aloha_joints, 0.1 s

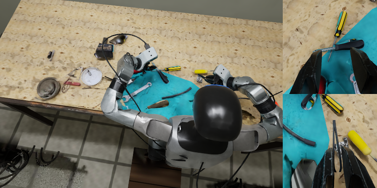R joints -39 -62 22 -26 52 50 29, 297 -75 93, 40 68 -62, 89 -44 9, 10. L joints -39 81 -15 -6 -44 39 -56, 326 185 120, 46 -61 -64, -84 -53 -11, 35. Camera -138 174 860, 38 5 -92, 14 -99 0
[-0.674, 1.405, -0.259, -0.103, -0.763, 0.681, -0.975, 0.42, -0.682, -1.079, 0.383, -0.460, 0.900, 0.865, 0.502, 0.12]

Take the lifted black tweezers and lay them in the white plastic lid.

[-1.009, 1.196, -0.534, -0.094, -0.581, 0.680, -1.166, 0.42, -1.056, -0.892, 0.713, -0.149, 0.626, 0.743, 0.854, 0.00]
